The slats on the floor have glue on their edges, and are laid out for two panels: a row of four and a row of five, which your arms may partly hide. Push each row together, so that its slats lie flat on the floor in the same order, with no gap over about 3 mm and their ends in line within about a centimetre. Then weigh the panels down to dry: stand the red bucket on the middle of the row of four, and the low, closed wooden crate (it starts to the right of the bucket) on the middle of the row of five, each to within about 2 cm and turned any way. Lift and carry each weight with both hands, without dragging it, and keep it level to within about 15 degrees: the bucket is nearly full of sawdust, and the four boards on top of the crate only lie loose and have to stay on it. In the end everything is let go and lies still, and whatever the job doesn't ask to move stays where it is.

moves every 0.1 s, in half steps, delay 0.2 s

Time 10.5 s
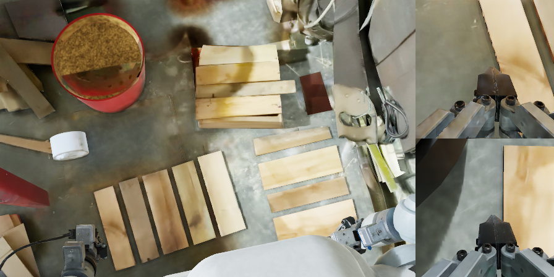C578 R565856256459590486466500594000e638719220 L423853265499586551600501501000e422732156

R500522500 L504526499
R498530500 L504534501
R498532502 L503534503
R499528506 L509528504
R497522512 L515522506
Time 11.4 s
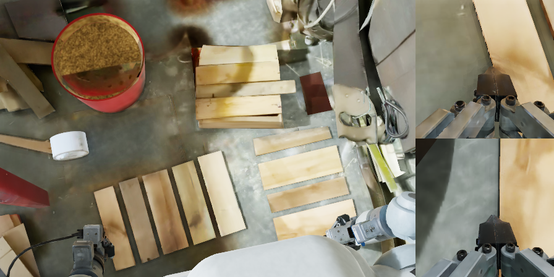C578 R564864259459590485466500594000e634727221 L427862266498586551600502500000e425737159

R492500535 L541500511
R492500533 L539500511
R495500523 L527500508
R496500520 L527500508
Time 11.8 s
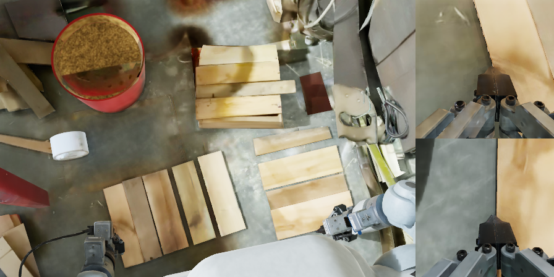C578 R563864265459590485466500594000e632730223 L433862268498586551600502501000e427739160

R496500520 L523500507
R495500521 L525500508
R496500518 L521500505
R496500516 L520500504
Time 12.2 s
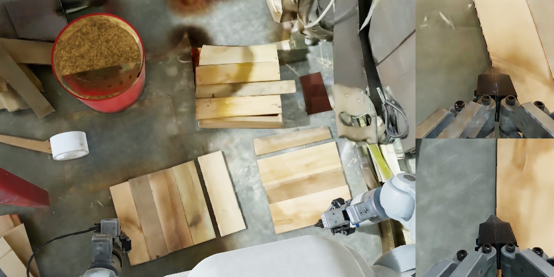C578 R562864269459590485466500594000e631731225 L437862269498586551600502500000e429740160

R496500516 L521500505
R498500518 L523500507
R497500514 L518500504
R498500510 L512500503e495502505
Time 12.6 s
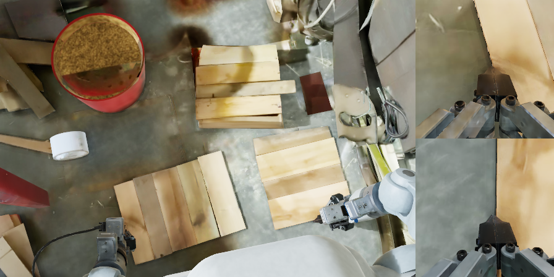C578 R561864271459590485466500594000e631732226 L440862270498586551600502501000e430741160

R499500504 L508500502e493500505
L508500502
L506500501
L506500501
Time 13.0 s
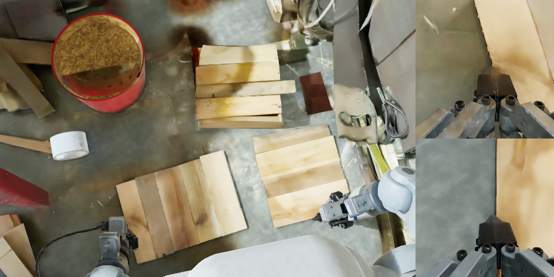C578 R561864272459590485466500594000e630733226 L440862270498586551600502501000e430741161

L504500501
hold
hold
hold
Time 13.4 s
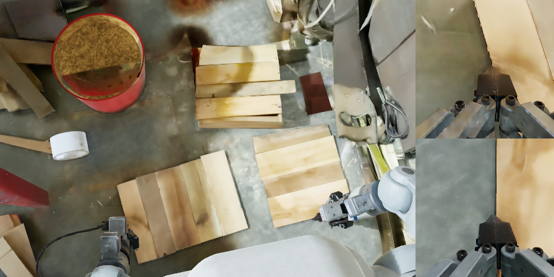C578 R561864272459590486466500594000e631732226 L441862270499586551600501500000e430741161

R500486498 L500488500
R501474496 L496476501
R496454516496506501514 L507462516498504502500
R491442539493512503510 L518456531498508502500
R488452561495516503526 L538468550502510500500
R488466569495516503519 L545486553502512500500
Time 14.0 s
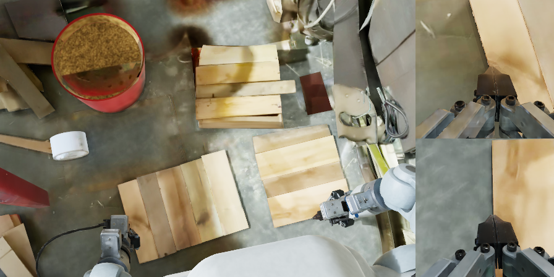C578 R560856275457589485472502596009e632731227 L444856272501587549600501497000e429742162

R486472569493518505512 L552496551502514500500e486528544
R494484546495512503500 L529498533502508502500e480516532
R494484544495510503519 L528502529500508502500
R490478553493516505519 L539504538500512502500
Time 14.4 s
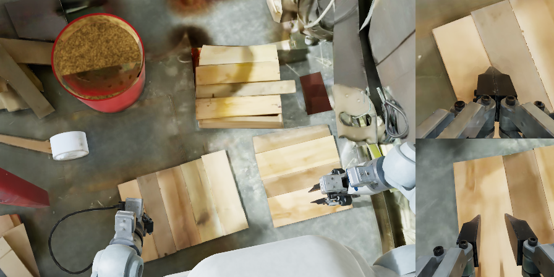C578 R558850288454588487483505598027e631732230 L453854281505587550599501490000e428746168

R487472573495520505513 L548500550500514502500
R494484546498510502500 L530500531500508500500
R492484543496510501518 L529498533500508500500e487514538
R488480553491516504518 L539502538500510502500e487520550
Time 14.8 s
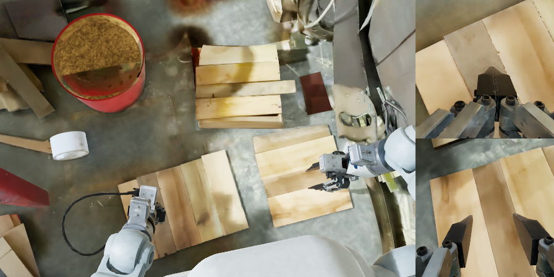C578 R555846299450586489494509599045e629735234 L462854288509587548598501482000e427750176

R486472571493518505512 L548498552502514502500
R494482546497512503500 L528502531500508502500
R492482545497512503519 L528502531500508502500
R490482553493516505518 L539504538500512502500
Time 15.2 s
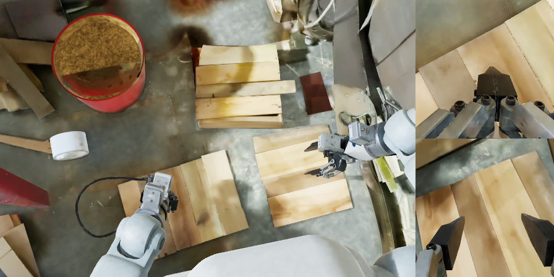C578 R553842310447584491504514599062e626739238 L470854296512587547597501475000e426754185

R486472571493518505513 L550500550500512500500e496520565
R494482546495510503500 L527500533500508500500e485508548
R492486545497510503519 L525500532502510502500
R490486555493516505518 L535504537500510502500
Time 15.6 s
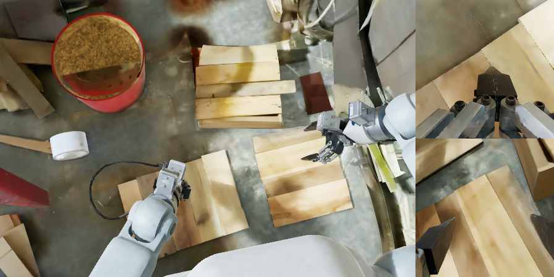C578 R551838321444582493514518597080e623741243 L479854303516588546594500467000e427758194

R484480570493520505513 L550500550500512502500
R491486547495512503500 L527500535502508502500e482502560
R490490545495512503505 L521500534501510504500
R489494557493516505500 L531506534500510502500
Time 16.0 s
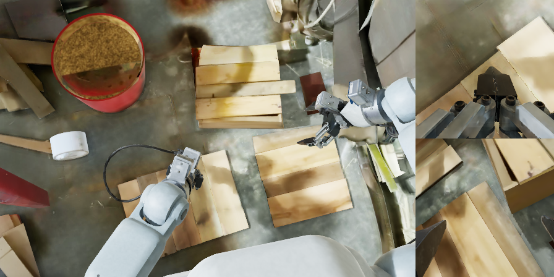C578 R549836332441581496525523594098e618744249 L487854310519588544592501460000e426759206

R484490572493518505500 L542500551502512502500
R492494545495512503500 L526502531500508502500e488496561
R490496543495512503500 L513504523502506502500
R491502549493514505500 L512510521502506502500
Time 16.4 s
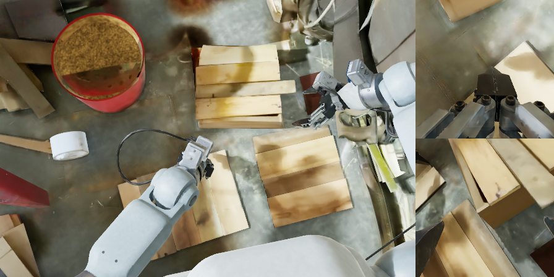C578 R547834344439579499534528590101e614747256 L495855316522588542589500454000e425760217

R487498557495514505500 L516510520500506502500
R494500534495508503500e492496527 L509504516e489492539
R494500525498506502500e495494521 L500514510e484490535
R501504525498506500500 L494524509
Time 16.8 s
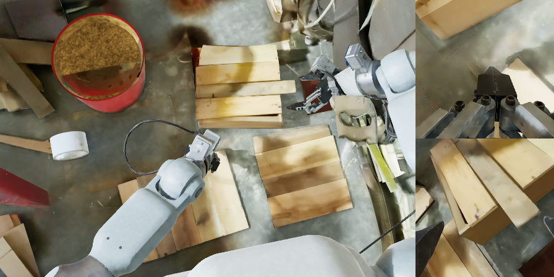C578 R544834354437577502542532585101e609748261 L499856319523588541587500451000e425759224

R498502516 L493520503
R497500503 L495516503
L497516505e491492523
L495514503e486490526
